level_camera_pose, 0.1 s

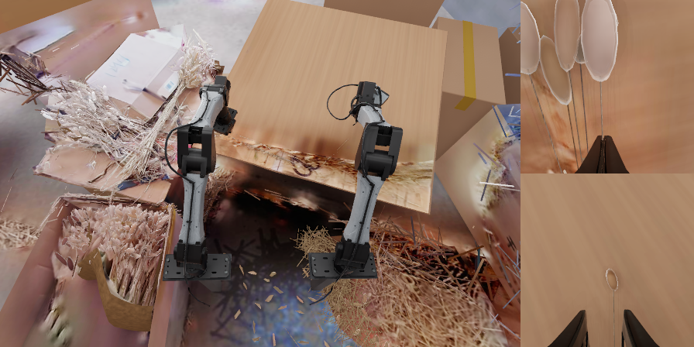R 444 912 764, 47 71 52, 72 3 -69, 24. L -115 928 692, 12 98 14, 42 -18 89, 1. Camera 1455, 1 88 47, 100 -1 0
R611728441547571552572503431024 L471732423512598514542482589001

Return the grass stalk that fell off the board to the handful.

L471733421511599510542486590000
